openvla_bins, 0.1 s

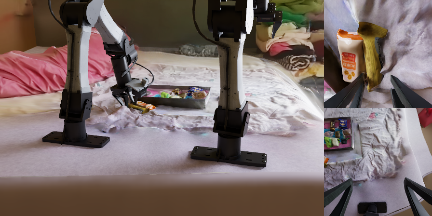R 294 -233 1130, 14 70 70, 96 7 -27, 98. L -122 -14 1390, 19 89 41, -60 44 -67, 47. Camera 420, 0 -96 -29

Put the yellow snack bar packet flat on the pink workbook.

128 128 128 128 128 128 255 129 129 129 129 128 128 119
